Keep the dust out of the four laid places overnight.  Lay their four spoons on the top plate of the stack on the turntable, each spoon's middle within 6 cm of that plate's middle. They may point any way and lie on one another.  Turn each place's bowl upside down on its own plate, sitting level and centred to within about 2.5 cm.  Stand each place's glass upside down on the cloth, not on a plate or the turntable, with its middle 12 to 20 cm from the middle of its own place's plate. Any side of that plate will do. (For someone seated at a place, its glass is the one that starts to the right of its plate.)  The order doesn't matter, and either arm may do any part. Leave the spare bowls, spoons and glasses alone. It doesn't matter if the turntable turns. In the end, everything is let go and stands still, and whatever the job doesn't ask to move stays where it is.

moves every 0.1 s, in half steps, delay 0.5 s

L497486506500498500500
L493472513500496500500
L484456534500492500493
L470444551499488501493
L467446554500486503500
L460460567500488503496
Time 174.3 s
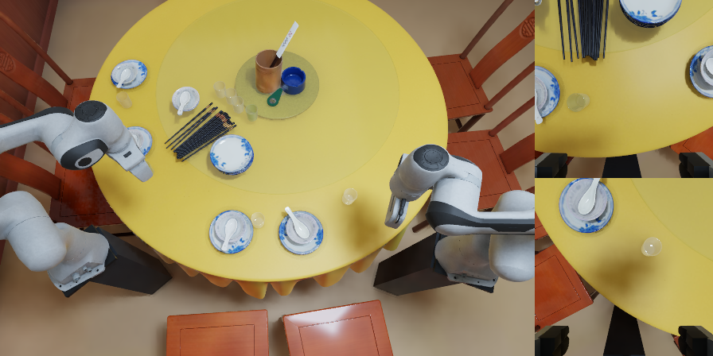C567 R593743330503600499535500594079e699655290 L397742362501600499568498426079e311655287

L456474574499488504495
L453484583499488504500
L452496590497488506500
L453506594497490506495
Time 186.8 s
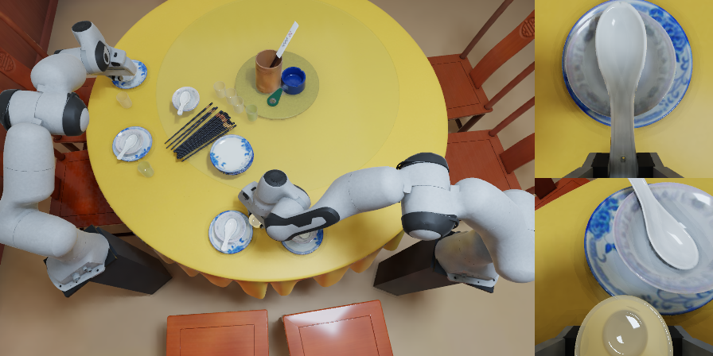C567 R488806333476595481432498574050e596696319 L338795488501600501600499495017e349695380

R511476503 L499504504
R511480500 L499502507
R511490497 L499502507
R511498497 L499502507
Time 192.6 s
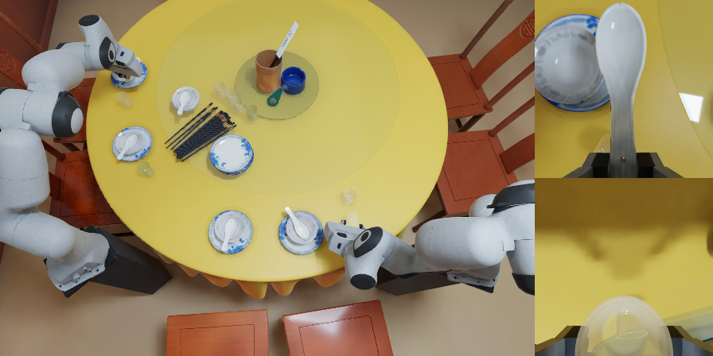C567 R576797328511564576403491522050e628662284 L353782480501600500595499470017e352682371

R489526509520502494490 L544482434501532501490
R483518506514502497490 L543484436501532501490
R482512505513504498490 L546486436501534501490
R483508503510504498490 L557486430503538500490
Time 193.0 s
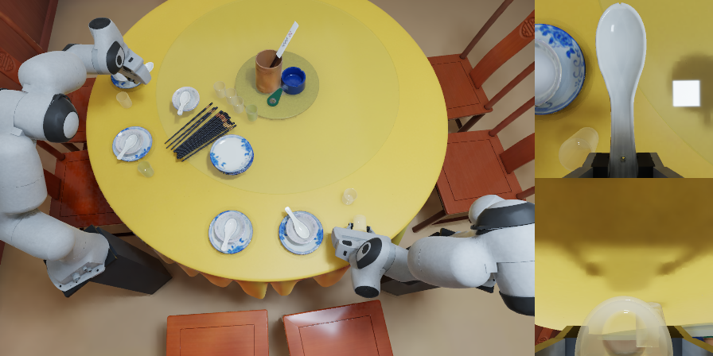C567 R583804328514554583402498518050e622668276 L366779472500600500588499452017e355676365

R484506502508506500490 L543488441503528500490
R484504502508506500490 L547488440503530500490
R484504502508506500490 L550486437501534501490
R486502503508506500490 L558486431501538501490
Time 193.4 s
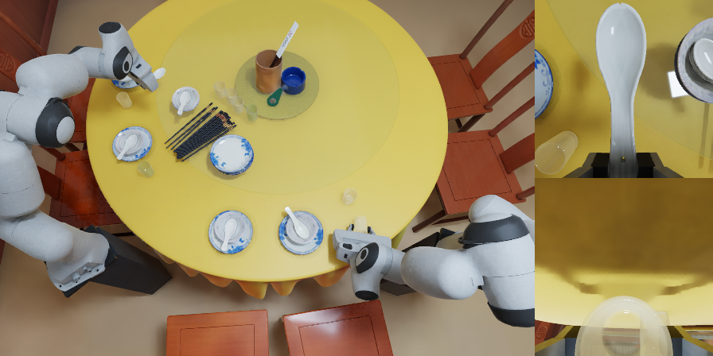C567 R585808329514549586401501516050e619673272 L376776464500600499579499438017e356671360

R487502502508506500490 L542488443501530501490
R487504502507504498514 L544490443503530500490
R490504502504502499512 L547492440503534500490
R494504503503500500510 L556492434503538500490
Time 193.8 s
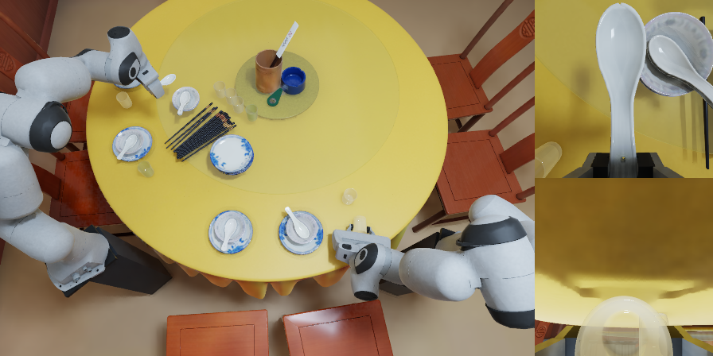C567 R584809329514548586401501516050e618674271 L385775458501600499569499428017e357669356

L540494444503530500490
R501498501496500499500 L544494443504530501490
R501496501492500500500 L546494441503532503490
R501496501487500502500 L554494436501538501490
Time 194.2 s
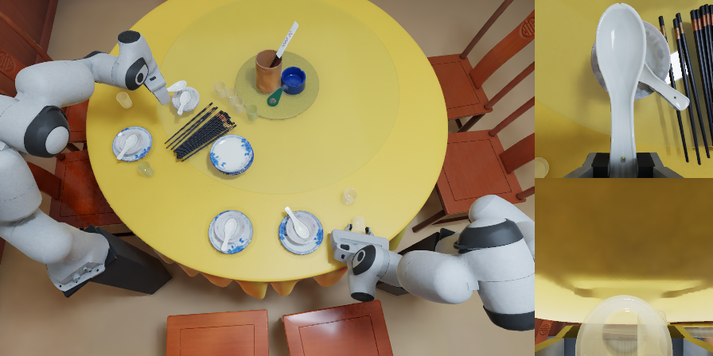C567 R583809329516546588402500518057e617675270 L394774451501600499558499418017e359666353

R501496501487500502500 L540494447501530501490
R501494501477500503500 L542496446503530500490
R503492503470500505500 L544496443503532500490
R504490504465500505500 L554498438503538500490
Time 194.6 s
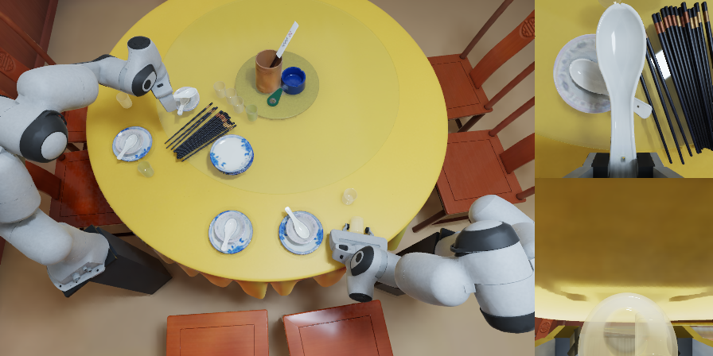C567 R582809329516545588402500518062e616677269 L403773445501600499547499412017e360665350

R510486504470498505500 L539498449503530500490
R513484504468496505500 L543500447504530501490
R513484501463494506500 L544500446503534503490
R514484500459494505500 L554502438501538501490
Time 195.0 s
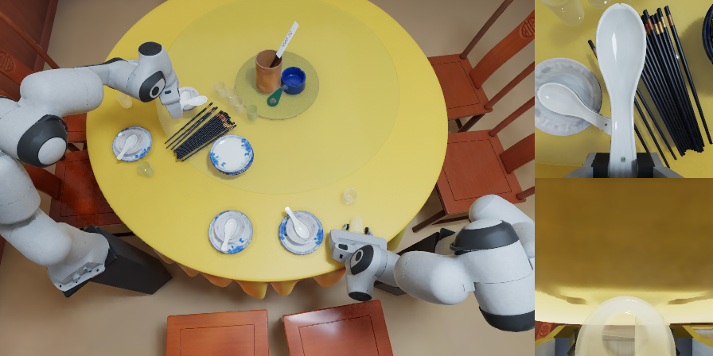C567 R582810329516548587402499519062e616676271 L413772438501600499532499405017e362664348

R516484501466496503500 L539502451501530501490
R516484501465496505500 L540504450501530501490
R516484498463496506500 L543506450501534501490
R514486497459494508500 L554510444503538500490
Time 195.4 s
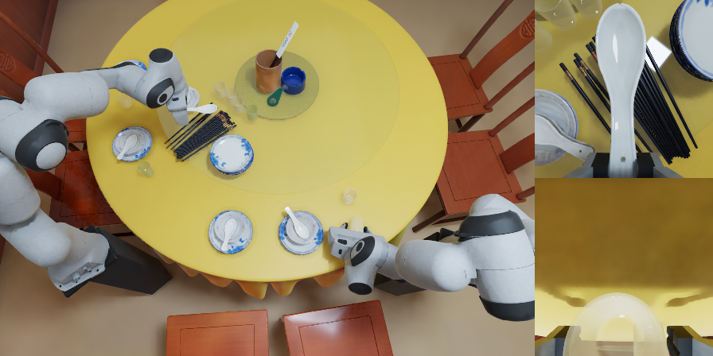C567 R581810330516558580402499520062e617673276 L422772431501600499518499402017e363664346

R516486498456494508500 L564516440503540500490
R516484498456494508500 L568522438503542500490
R517484497456494508500 L567528442503540503490
R517484494466494506500 L545528463503530503490
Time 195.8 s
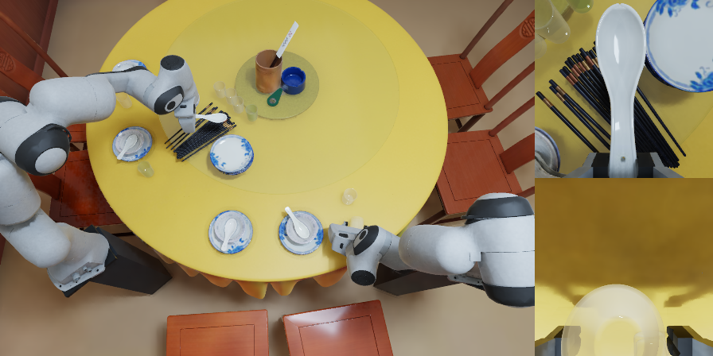C567 R581810331515567573402499520062e618669281 L431772425501600499505499400017e365664344

R518484493468494508500 L539532474501528501490
R515486490469494506500 L534534483503526500490
R515486490469494506500 L532536487503526500490
R515486490472496506500 L531534488501524501490
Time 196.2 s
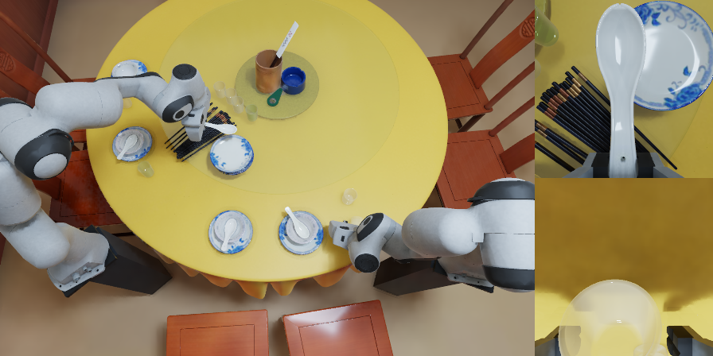C567 R581810331512580559402500520062e620666289 L442773415501600499485499401017e368664343

R517488488473498505500 L528532488501520501490
R515488484477498503500 L524526493501518501490
R514488483476498505500 L518524495503516500490
R514488483475496506500 L516524498503514500490
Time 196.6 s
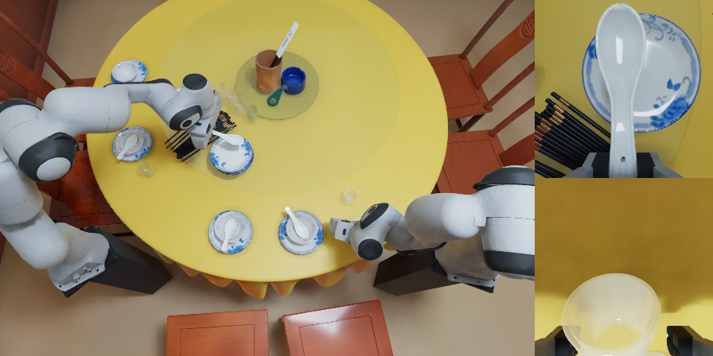C567 R581810332510587548402500519062e622664294 L448776410501600499473499404017e370665342

R513488484473496507500 L514526497503514500490
R514488486473496507500 L513526496501514501490
R513486487473498507500 L513526496501514501490
R514486486477498506500 L510522498501510501490
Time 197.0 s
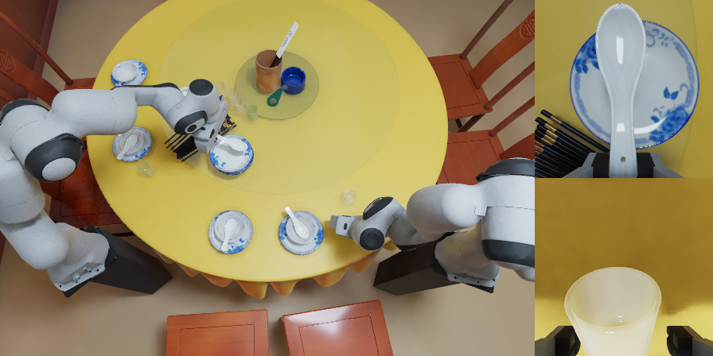C567 R581810333509591541402501520062e623663298 L452779407500600499465499406017e373667343

R513484484483498506500 L507518501503508500490
R513484484489496506500 L506514503503506500490
R511484483490496504500 L503512503503506500490
R511486483492496506500 L503512503503506500490
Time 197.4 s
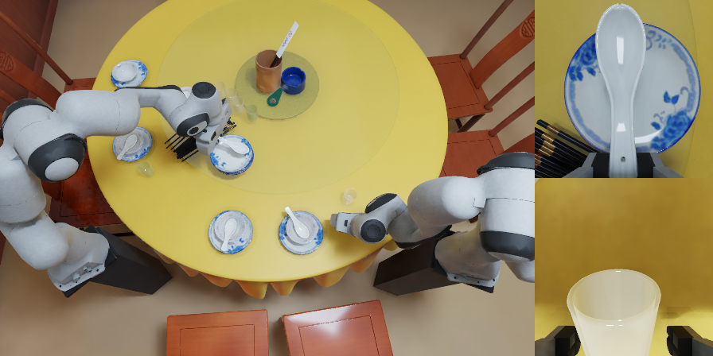C567 R581810333507594533402501519062e623662301 L454781406500600499461499408017e374668344

R510486484492496506500 L503512503503506500490
R510486487493498504500 L501510501
R508490494 L500508503
R504492499 L499504501
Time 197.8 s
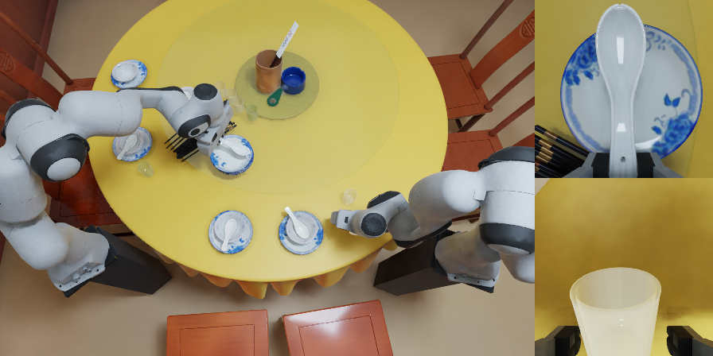C567 R582810333507596528402501520062e624662304 L455782406501600499460499408017e374669344

hold
hold
R497504500
R499506501
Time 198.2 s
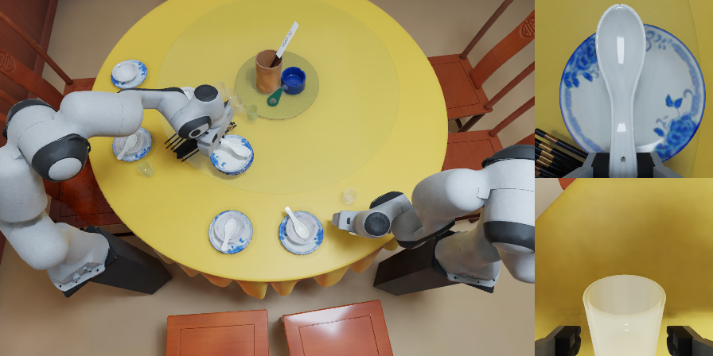C567 R583809331505597525402500519062e626661305 L455783406501600500458500409017e375669345

R499506501
R499506501
R499506501
R499506501
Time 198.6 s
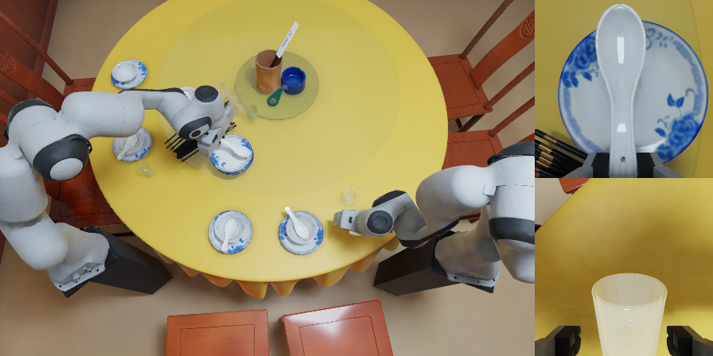C567 R583808331504597524402499518062e627659306 L455784406501600500457500410017e375669345

R499506501
R499506501
R497504500
R496502501
R494500500
R494500500
R494500500
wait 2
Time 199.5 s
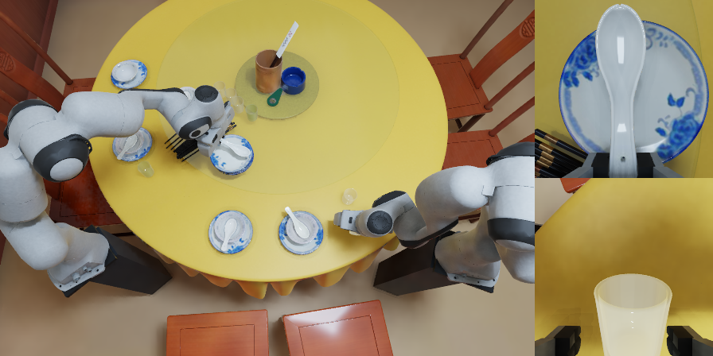C567 R584808331505597524402500518062e627660305 L455784406501600500457500410017e375669345

hold
hold
hold
L499508501
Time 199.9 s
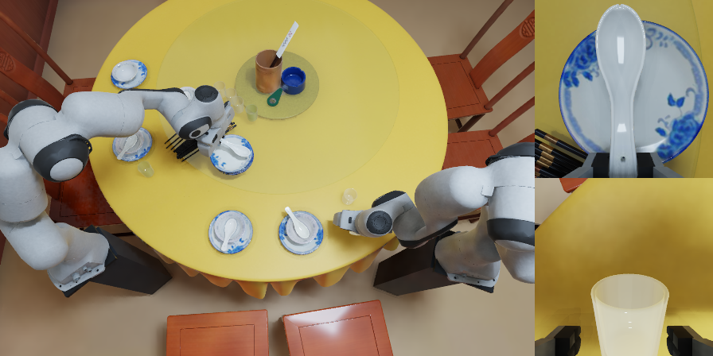C567 R583808331504597525402500518062e627660305 L455784406501600500457500410017e375669345

L499516501
L497534503
L496550504
L497554503
L499552501
L501538501
L501524501
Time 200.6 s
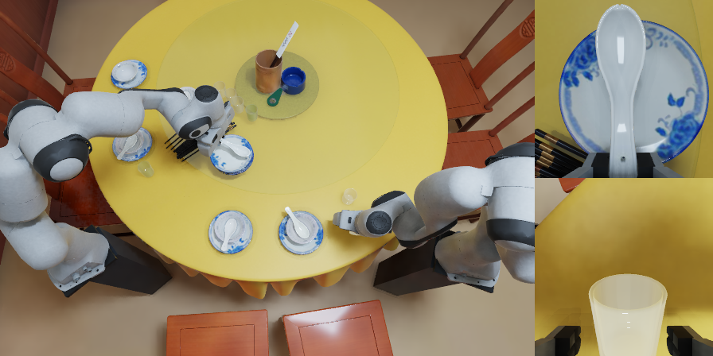C567 R583809331504597525402500518062e627660305 L455784406501600500457500409017e375670345

L503514503500500500514
L503512503500500500511
L503512503500500500510
L503512503
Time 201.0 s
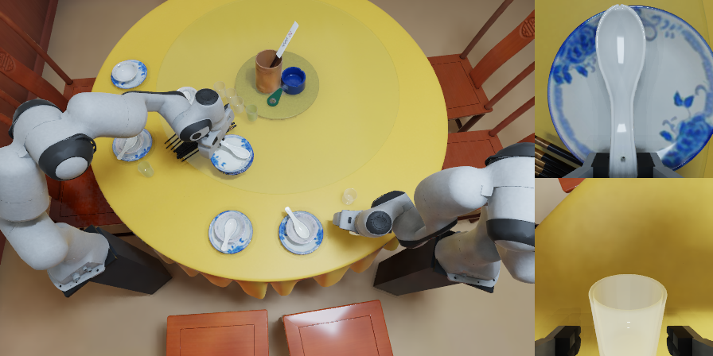C567 R583809331504597525402500519062e627660305 L454789406500600500458500409017e377671346

L503510503
L503510503
L503508503
L501504504
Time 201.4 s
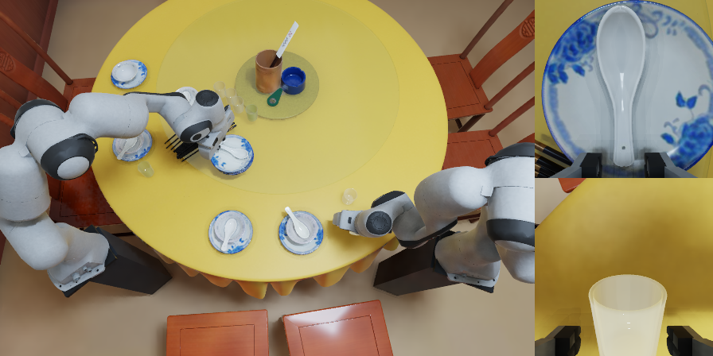C567 R583809331504597525402500518062e627660305 L454790406500600500458500409029e377672347

L501500504
L501498504
L501486501
L500474500
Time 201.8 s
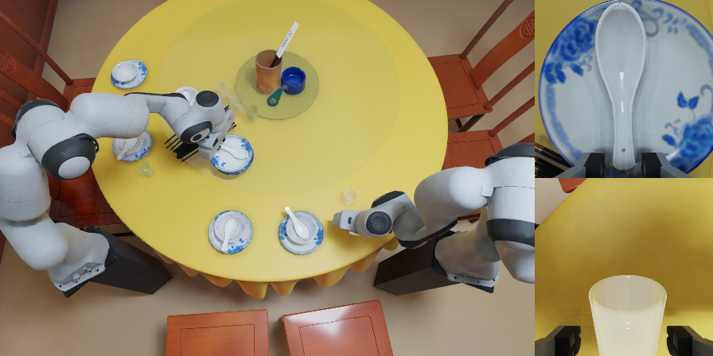C567 R583809331504597525402500518062e627660305 L454791406500600500458500409025e377672347

L494446500500496500500
L490418499500492500500
L486424495499492501500
L470412496500480500509
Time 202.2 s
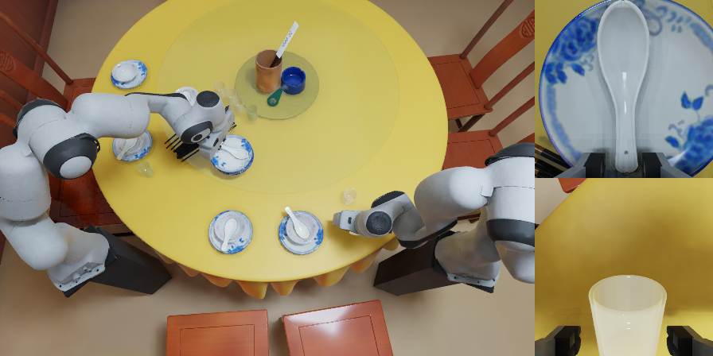C567 R583809331504597525402500518062e627660305 L455791407501600500458500409025e378673347

L455410501501470499509
L453428496501470499505
L434434500501464499506
L421442501501460496506
